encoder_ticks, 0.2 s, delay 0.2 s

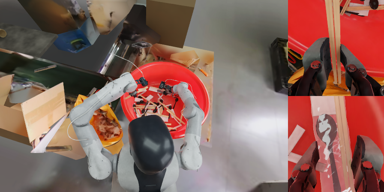R joints 3 -70 -63 -36 6 -45 -6, 658 -200 16, 41 57 -71, 88 -46 14, 48. L joints -34 -66 19 -84 -24 -10 -76, 472 63 290, 23 -9 -97, -88 -45 -16, 12. Camera -103 20 1257, 50 -3 -87, -6 -100 0
2080,1251,1332,1641,2118,1531,1978,48,1659,1292,2260,1098,1774,1936,1178,12

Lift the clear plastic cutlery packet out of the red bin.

2105,1268,1353,1613,2106,1531,2001,4,1645,1303,2309,1183,1739,1932,1156,0
